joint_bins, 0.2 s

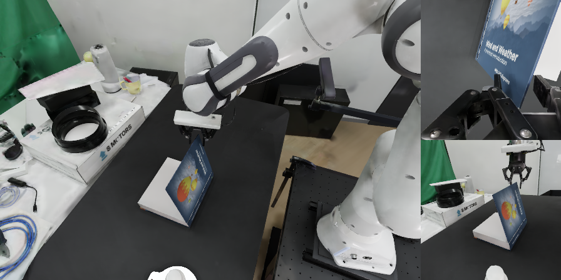R joints -3 7 -9 -130 11 137 54, 525 -88 220, 3 12 -99, 96 27 6, 40. Camera 282 406 842, 24 -62 -75, -93 -36 0

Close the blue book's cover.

129 137 128 132 126 137 123 186
